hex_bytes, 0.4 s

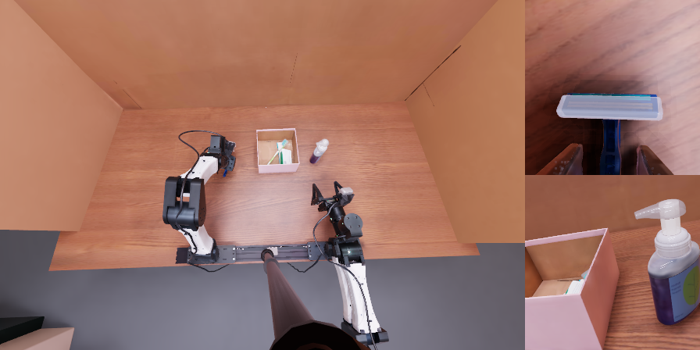R 248 726 212, -21 13 97, 96 21 18, 91. L -165 876 380, 12 92 37, 96 0 -29, 26. Camera 894, 0 94 33, 100 0 0

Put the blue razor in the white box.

8008008008008008000008867F877B7E387D810FA7
